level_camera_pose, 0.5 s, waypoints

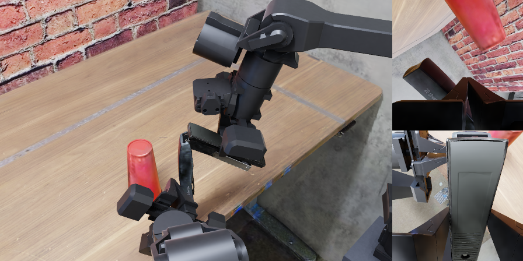R 47 503 555, -31 95 0, -6 -2 100, 33. L -44 590 541, -8 1 100, -84 -54 -6, 0. Camera 724, 0 65 76, 100 0 0
R512626389469595500494498600033 L489647385492501600416446494000

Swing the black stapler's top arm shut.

R512626389469595500494498600000 L496649386493501600416446494000
